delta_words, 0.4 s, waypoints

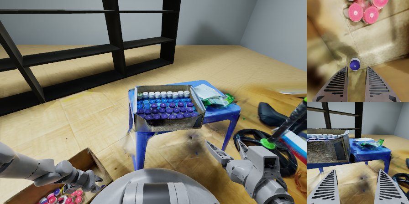R 290 436 299, 2 37 93, 100 -4 0, 118. L -315 911 300, 30 94 16, -45 -1 89, 53. Base. Camera 970, 1 61 79, 100 -2 0

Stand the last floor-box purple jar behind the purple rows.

R right 0 L right 2 down 18 near 4 tipaway 0 open 1 B500500500
